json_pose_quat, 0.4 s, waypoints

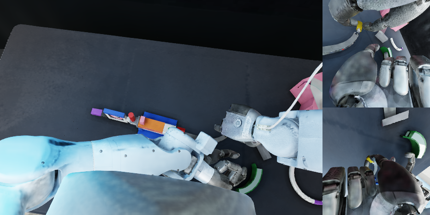R 388 -209 52, 21 -17 -96, -63 -78 0, 9, tips -48 -85 193, -45 -99 193, -27 -76 98, -7 -80 92, 11 -87 83. L 300 -230 54, 46 -85 -27, -89 -46 -5, 28, tips -48 78 197, -47 114 197, -22 76 100, -3 78 94, 16 85 83. Camera 201 -15 773, 33 2 -94, 5 -100 0
{"right": {"position": [0.388, -0.209, 0.052], "rotation": [0.046, 0.934, -0.330, 0.128], "gripper": 0.009, "thumb": [-0.048, -0.085, 0.193], "index": [-0.045, -0.099, 0.193], "middle": [-0.027, -0.076, 0.098], "ring": [-0.007, -0.080, 0.092], "little": [0.011, -0.087, 0.083]}, "left": {"position": [0.300, -0.230, 0.054], "rotation": [0.295, 0.674, -0.426, 0.527], "gripper": 0.028, "thumb": [-0.048, 0.078, 0.197], "index": [-0.047, 0.114, 0.197], "middle": [-0.022, 0.076, 0.100], "ring": [-0.003, 0.078, 0.094], "little": [0.016, 0.085, 0.083]}}

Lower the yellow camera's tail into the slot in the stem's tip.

{"right": {"position": [0.388, -0.207, 0.047], "rotation": [0.011, 0.934, -0.335, 0.123], "gripper": 0.000}, "left": {"position": [0.301, -0.230, 0.055], "rotation": [0.295, 0.673, -0.426, 0.528], "gripper": 0.029, "thumb": [-0.047, 0.079, 0.196], "index": [-0.046, 0.113, 0.196]}}
